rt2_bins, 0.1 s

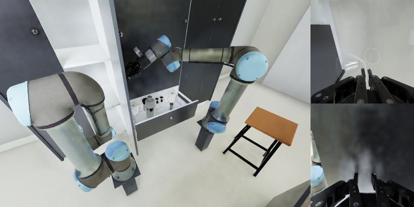R 270 219 483, 10 83 -54, 98 0 17, 35. L 252 652 -11, 20 30 -93, -98 12 -18, 8. Camera -400 377 821, 68 -37 -63, -48 -88 0

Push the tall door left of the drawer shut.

0 128 130 128 128 128 127 154 129 128 128 127 126 132 255
